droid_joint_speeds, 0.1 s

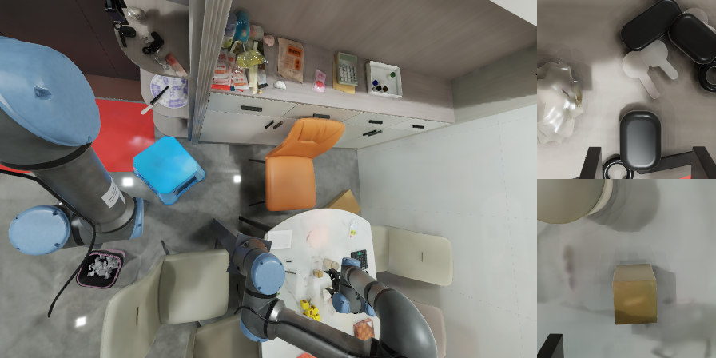R joints -172 -127 -120 -24 90 -13, -60 -824 -120, -1 1 -100, -94 -35 0, 88. L joints -67 -116 -88 -65 80 87, 667 391 125, 7 -15 -99, -91 -42 0, 50. Camera 175 28 878, 18 -33 -93, 28 -89 37

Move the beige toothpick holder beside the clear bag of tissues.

[0.43, -0.10, 0.62, -0.51, 0.01, 0.43, 0.00, 0.00, 0.00, 0.00, 0.00, 0.00, 0.00, 0.43]
